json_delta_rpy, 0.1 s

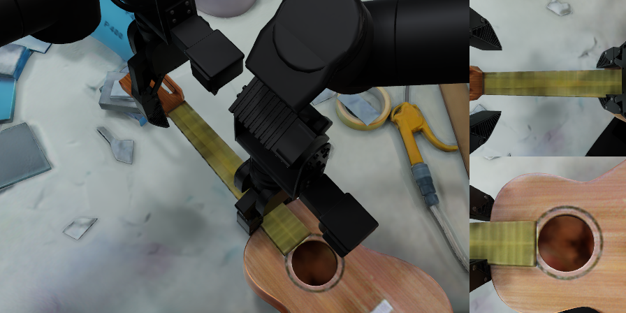R 338 -17 124, -3 -2 -100, -59 81 0, 45. L 484 82 191, -12 -9 -99, -58 81 0, 79. Camera 133 39 781, 42 -3 -91, -6 -100 0

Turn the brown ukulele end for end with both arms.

{"right": {"position": {"x": -0.4, "y": -0.7, "z": 0.2}, "rotation": {"roll": 0.0, "pitch": 0.5, "yaw": -1.3}, "grip": 0.00}, "left": {"position": {"x": -1.9, "y": 4.9, "z": 2.5}}}
